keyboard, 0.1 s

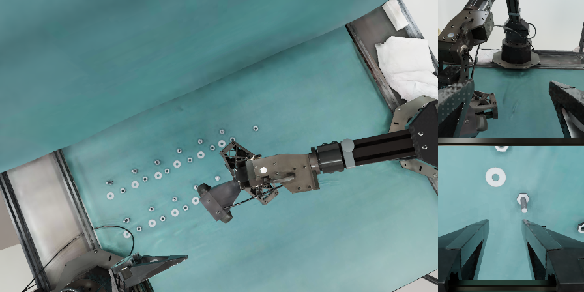R 68 702 9, 0 100 1, -65 0 76, 27. L -45 454 -161, 89 -3 45, 45 -1 -89, 62. Camera 760, 0 99 11, 100 0 0

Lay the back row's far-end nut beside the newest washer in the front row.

R> d7 w24 q1
